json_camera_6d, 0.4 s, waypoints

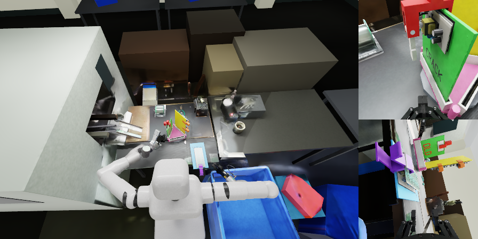R 285 369 1283, -67 -60 44, 12 -67 -73, 29. L -136 145 1421, 47 -42 78, 85 43 -28, 0. Camera 1330, -2 -53 -85
{"right": {"position": [0.285, 0.369, 1.283], "rotation": [-0.733, 0.440, -0.519, 0.117, -0.670, -0.733], "gripper": 0.029}, "left": {"position": [-0.136, 0.145, 1.421], "rotation": [0.217, -0.797, -0.563, 0.855, 0.434, -0.285], "gripper": 0.000}}

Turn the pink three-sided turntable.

{"right": {"position": [0.268, 0.415, 1.304], "rotation": [-0.664, 0.645, -0.379, -0.025, -0.526, -0.850], "gripper": 0.030}, "left": {"position": [-0.137, 0.145, 1.422], "rotation": [0.219, -0.798, -0.562, 0.855, 0.435, -0.284], "gripper": 0.000}}
